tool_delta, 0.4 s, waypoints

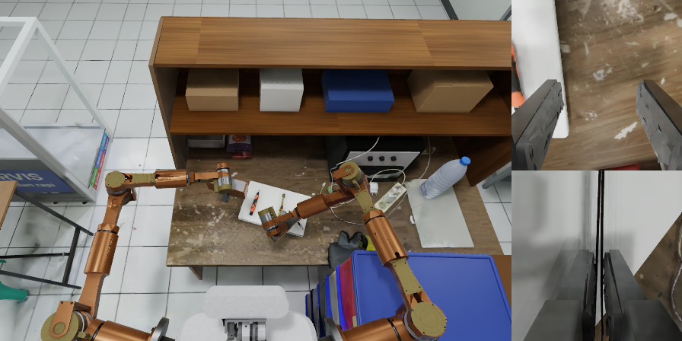R 195 1279 462, 41 79 46, 65 -60 46, 3. L -87 1189 538, 3 100 9, -96 0 28, 34. Camera 1338, 2 88 48, 100 -2 0

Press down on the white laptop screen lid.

R499497504501500500497 L502499503500501500499
